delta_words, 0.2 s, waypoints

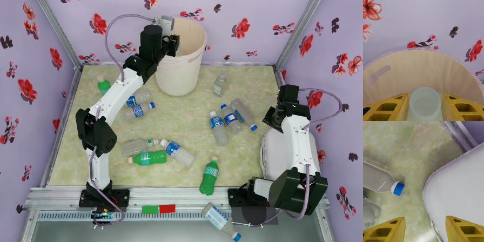R 392 774 429, 25 91 34, 82 -1 -58, 37. L -34 570 703, 35 21 92, 94 -3 -35, 28. Camera 946, 1 87 49, 100 -1 0

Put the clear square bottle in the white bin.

R right 0 tipaway 0 close 1 L right 9 down 23 away 6 tipnear 2 cw 4 tipleft 6 close 11
